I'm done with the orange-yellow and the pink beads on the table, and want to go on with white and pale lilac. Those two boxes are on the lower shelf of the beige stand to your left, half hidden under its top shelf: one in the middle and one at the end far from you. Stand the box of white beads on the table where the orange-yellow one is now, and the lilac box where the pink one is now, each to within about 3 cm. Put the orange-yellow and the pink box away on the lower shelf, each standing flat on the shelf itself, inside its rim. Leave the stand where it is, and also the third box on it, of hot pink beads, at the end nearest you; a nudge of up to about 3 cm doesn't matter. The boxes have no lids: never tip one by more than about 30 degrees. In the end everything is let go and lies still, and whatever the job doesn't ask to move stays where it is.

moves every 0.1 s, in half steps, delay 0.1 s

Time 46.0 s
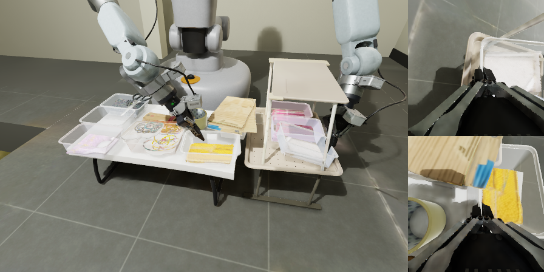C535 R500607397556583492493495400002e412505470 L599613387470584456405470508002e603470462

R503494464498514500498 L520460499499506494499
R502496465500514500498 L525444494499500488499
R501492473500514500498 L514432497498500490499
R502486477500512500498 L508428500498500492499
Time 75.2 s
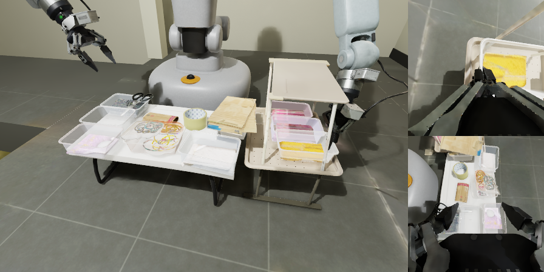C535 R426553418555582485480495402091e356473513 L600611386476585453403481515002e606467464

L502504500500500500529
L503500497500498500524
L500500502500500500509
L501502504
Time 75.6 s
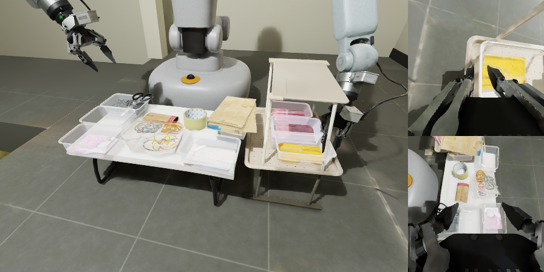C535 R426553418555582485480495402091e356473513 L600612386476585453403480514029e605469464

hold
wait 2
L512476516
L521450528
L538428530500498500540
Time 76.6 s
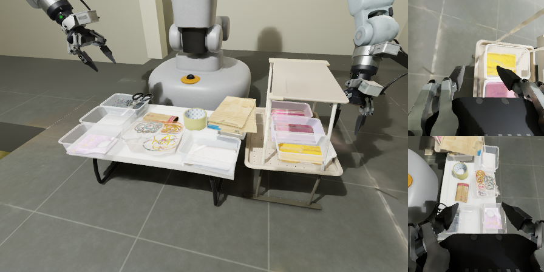C535 R426553418555582485480495402091e356473513 L612592393476586454403481515074e617458482

L549426490498498500513
L527458493
L514486497
L501502504
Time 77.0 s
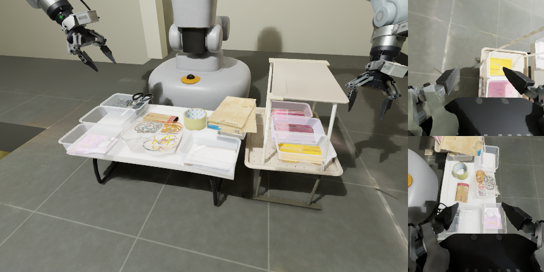C535 R426553418555582485480495402091e356473513 L620581391476585453403481514092e621456492

hold
hold
hold
hold
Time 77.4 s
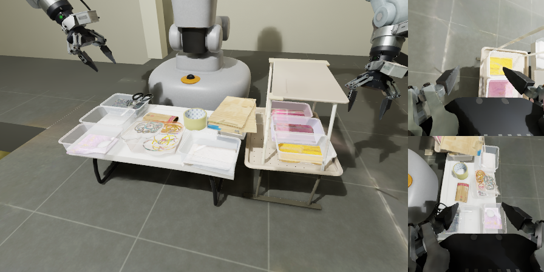C535 R426553418555582485480495402091e356473513 L620581392476585453403481514092e621456492

hold
hold
hold
hold
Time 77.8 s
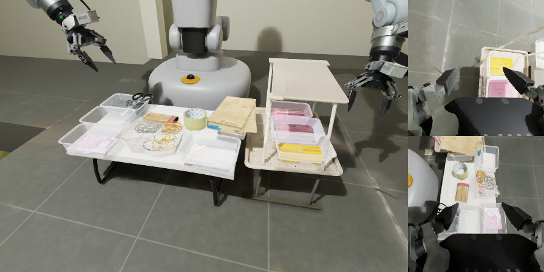C535 R426553418555582485480495402091e356473513 L620581392476585453403481514092e621456492

hold
hold
hold
hold
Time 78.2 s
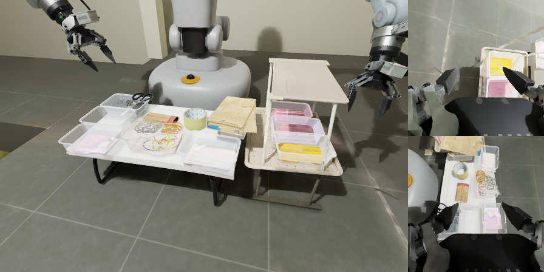C535 R426553418555582485480495402091e356473513 L620581392476585453403481514092e621456492

done
